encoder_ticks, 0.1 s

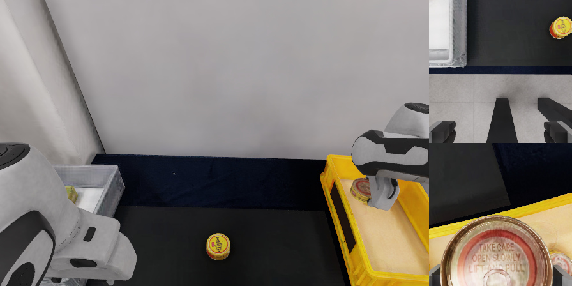R joints -26 31 14 -99 -7 130 -38, 648 -415 179, 2 2 -100, 95 -30 1, 72. L joints 0 -38 0 -158 1 120 45, 331 251 308, 0 1 -100, 0 -100 -1, 78. Camera 149 10 762, 77 4 -64, 4 -100 -1
1749,2403,2202,919,1969,3527,1616,72,2048,1613,2050,245,2058,3415,2555,78

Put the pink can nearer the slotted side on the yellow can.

1769,2318,2221,806,2002,3558,1700,68,2048,1613,2050,245,2058,3415,2555,78
